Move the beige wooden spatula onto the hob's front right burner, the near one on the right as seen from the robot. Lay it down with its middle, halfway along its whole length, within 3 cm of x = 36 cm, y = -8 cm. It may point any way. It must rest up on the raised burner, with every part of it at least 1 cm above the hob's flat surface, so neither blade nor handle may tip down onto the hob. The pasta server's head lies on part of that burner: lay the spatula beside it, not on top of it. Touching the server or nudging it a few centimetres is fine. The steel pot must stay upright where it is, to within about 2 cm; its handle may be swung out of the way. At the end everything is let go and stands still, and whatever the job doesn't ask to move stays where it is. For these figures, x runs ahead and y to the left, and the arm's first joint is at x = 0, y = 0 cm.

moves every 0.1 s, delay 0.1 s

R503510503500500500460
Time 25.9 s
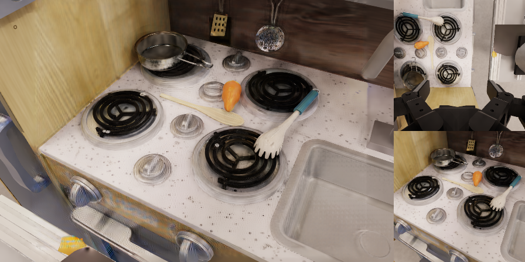C546 R482514328498600497451496413085e427426227

R506521506500500499460
R511537512501500498460
R514545515502500498460
R514550517502500497460
R514551517502500496468
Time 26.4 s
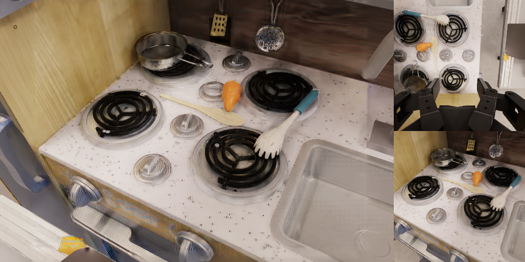C546 R486530332500600499451499413052e432422237

R513551519502500496476
R512551519502500496485
R510551521502501496494
R508551521502501496500
R505551523502500497500
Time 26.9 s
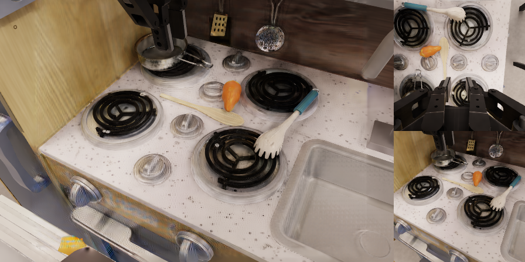C546 R491557342507600503451505413024e446419263

R505550524502500497500
R501544523
R499538521
R498527517
R497521514
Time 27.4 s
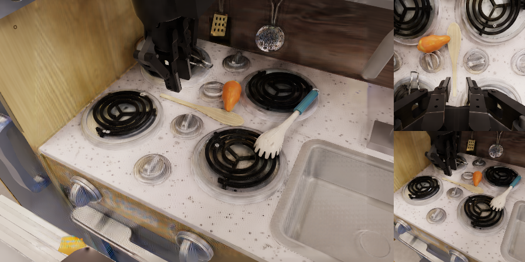C546 R491580353509599505451509413024e460427289

R499510507
R501502502
R502499500
hold
hold
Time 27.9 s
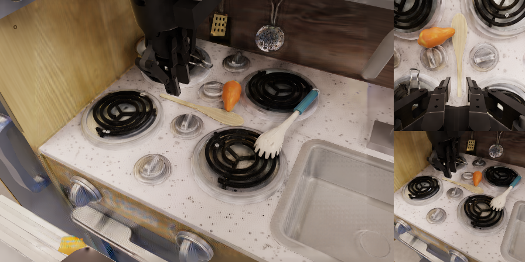C546 R490584356510599505451509413024e462430295

hold
R501503499
R501506499500499502500
R501508500500499503500
R502508502500500504500
R501507502500500504500
R500507501500499504500
R501507501
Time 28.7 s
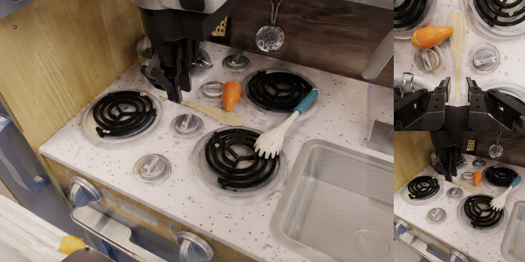C546 R491588355504600504452506413024e466433296

R500507501
R499507502
R500506501
R501505502
R501503502
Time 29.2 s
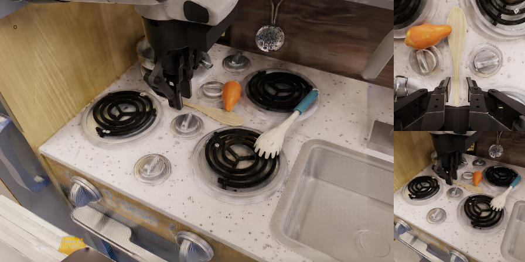C546 R491591355503600504452505412024e469435298

R500503501
R501502501
R500503501
R500503502
R500503501
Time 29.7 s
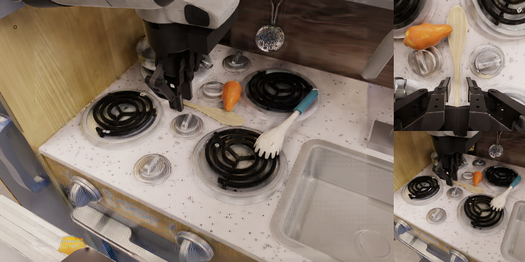C546 R491592355503600504452505412024e469435299

R500500500
hold
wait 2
R500501500500500500476
R500501500500500500476
R501501501500500500479
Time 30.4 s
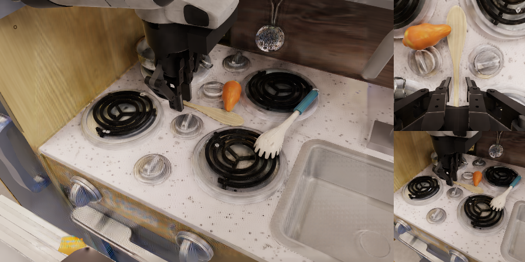C546 R491592355503600504452505412017e469435299

R501501502500500500487
R500501501500500500492
R500501500500500500492
R500498500500500500492
R500495500
R500491499
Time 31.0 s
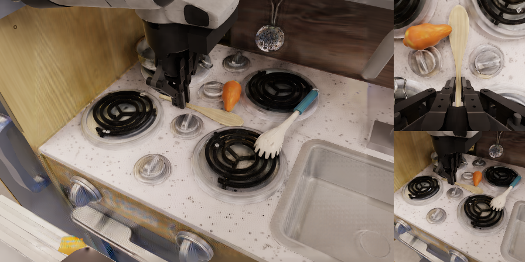C546 R491592355503600504452505412008e469435298

R499488498
R495483492
R492479488
R496472479
R501469474
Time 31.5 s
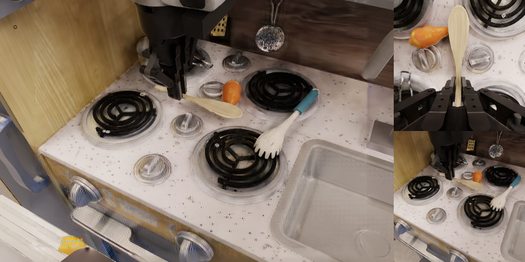C546 R490584353503600504452505412008e466430292

R503481482
R499494494
R496503502
hold
R500498499
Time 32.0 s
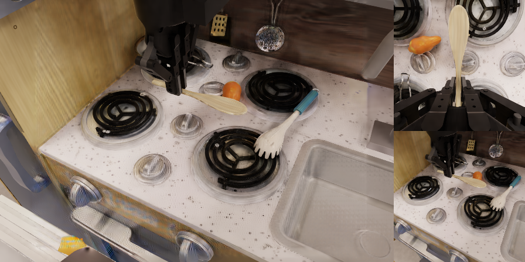C546 R490578347503600504452505412008e461425284

R499498498
R499499498
hold
hold
hold
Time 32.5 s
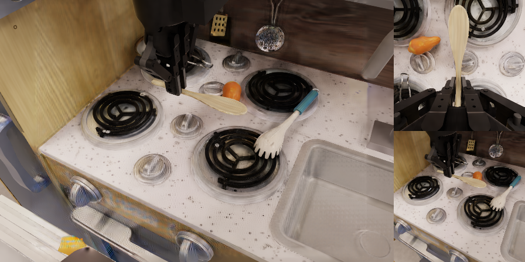C546 R490578347503600504452505412008e461425283

R503500491500501500492
R507499482500502500492
R511498471500505500492
R513498467500506500492
R511503468500505500492
R510506472501504499492
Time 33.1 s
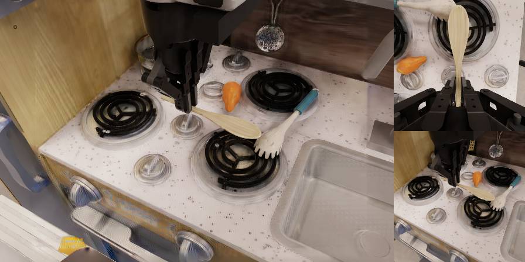C546 R494577337503600503447504416008e460423279

R506514483
R503519491
R501521499
R501517501
R501510502
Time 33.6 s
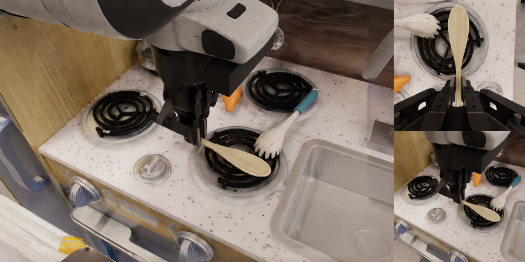C546 R497585328503600504444505417008e466426282

R500507501
R500503501
hold
hold
hold
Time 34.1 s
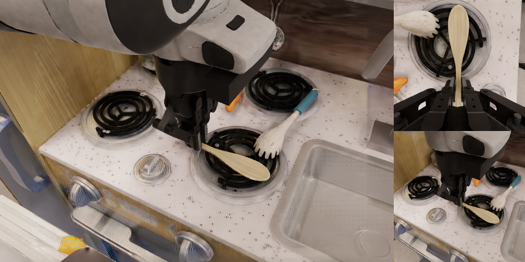C546 R497587328504600504444505417008e468428285

R500501500500500500514
R501501500500500500510
R501498500500500500510
R500494501
R500484501
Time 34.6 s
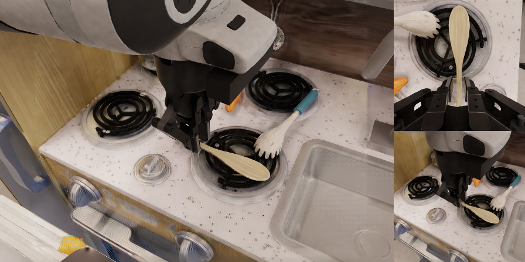C546 R498587329504600504444505418018e467427284

R500477500
R501467500500500500540
R500463501500500501540
R500460501499500501540
R500460501499500501540
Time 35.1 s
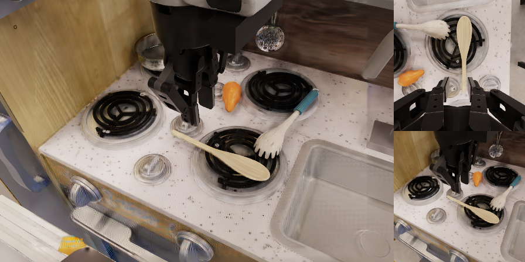C546 R499572330504600504443506418033e456421273

R500469501499499500540
R499477501500499501540
R499490500500500501532
R500497499500500501524
R499501499500500500516
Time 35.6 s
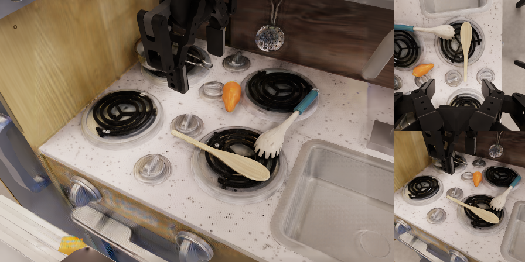C546 R499560331504600504444505418073e443419264

R499501499500500500507
hold
hold
hold
hold
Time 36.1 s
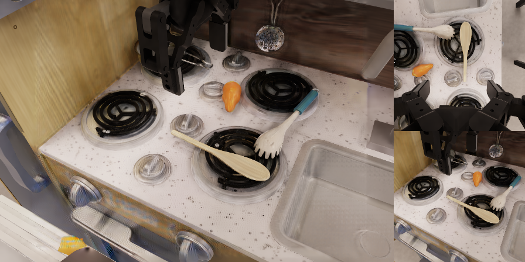C546 R499560331504600504444505418085e443419264

hold
hold
hold
hold
hold
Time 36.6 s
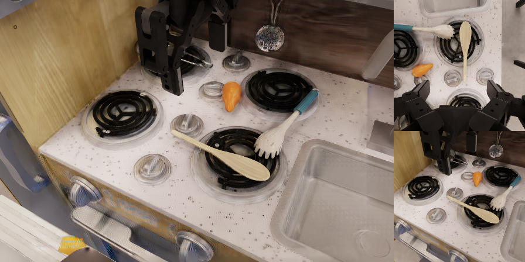C546 R499560331503600504444505418085e443419264

hold
hold
hold
hold
hold
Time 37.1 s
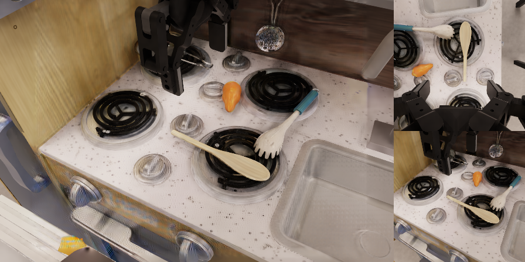C546 R499560331504600504444505418085e443419264

done
